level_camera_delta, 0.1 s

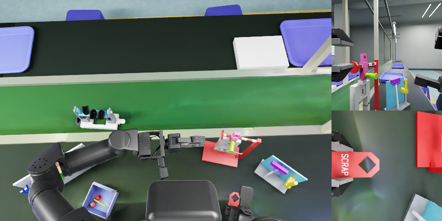R 276 1197 40, 7 95 32, 98 0 -21, 49. L 114 935 262, 100 0 7, 0 100 1, 33. Camera 1252, -2 92 38, 100 2 0

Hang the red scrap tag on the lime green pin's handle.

R494484515516500497457 L500500500500500500501
